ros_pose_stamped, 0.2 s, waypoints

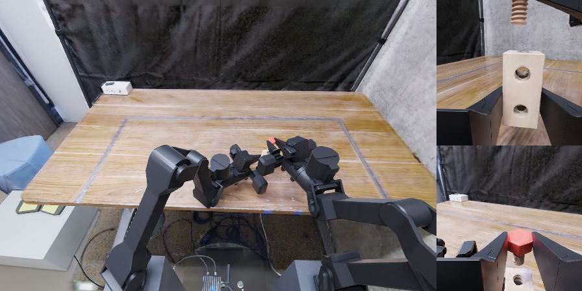R 353 -131 173, 90 44 -6, 44 -90 -2, 19. L 359 -122 82, 50 -87 4, -87 -50 -4, 26. Camera -105 23 626, 70 2 -72, 3 -100 0
right_pose: {position: {x: 0.3525, y: -0.1307, z: 0.1729}, orientation: {x: -0.710, y: -0.158, z: -0.667, w: 0.163}}
right_gripper: {position: 0.0187}
left_pose: {position: {x: 0.3591, y: -0.1224, z: 0.0818}, orientation: {x: 0.592, y: -0.359, z: 0.631, w: 0.350}}
left_gripper: {position: 0.0262}

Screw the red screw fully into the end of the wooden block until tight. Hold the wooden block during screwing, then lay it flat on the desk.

right_pose: {position: {x: 0.3505, y: -0.1308, z: 0.1669}, orientation: {x: -0.719, y: -0.159, z: -0.657, w: 0.162}}
right_gripper: {position: 0.0000}
left_pose: {position: {x: 0.3596, y: -0.1228, z: 0.0831}, orientation: {x: 0.592, y: -0.360, z: 0.632, w: 0.346}}
left_gripper: {position: 0.0000}
